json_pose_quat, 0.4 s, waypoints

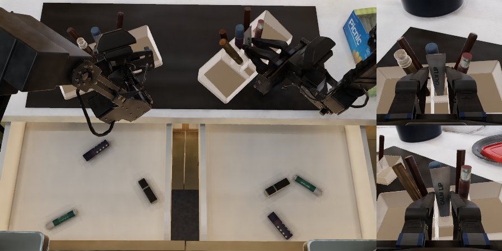R 496 -149 61, 70 70 -14, 70 -71 -8, 22. L 472 161 78, 84 39 -37, 39 -92 -8, 24. Camera -13 -8 810, 39 -1 -92, 1 -100 2
{"right": {"position": [0.496, -0.149, 0.061], "rotation": [0.277, -0.708, -0.261, -0.595], "gripper": 0.022}, "left": {"position": [0.472, 0.161, 0.078], "rotation": [0.146, -0.814, -0.145, -0.543], "gripper": 0.024}}

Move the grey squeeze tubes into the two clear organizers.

{"right": {"position": [0.495, -0.150, 0.059], "rotation": [0.277, -0.707, -0.262, -0.595], "gripper": 0.037}, "left": {"position": [0.472, 0.161, 0.077], "rotation": [0.144, -0.817, -0.146, -0.539], "gripper": 0.039}}
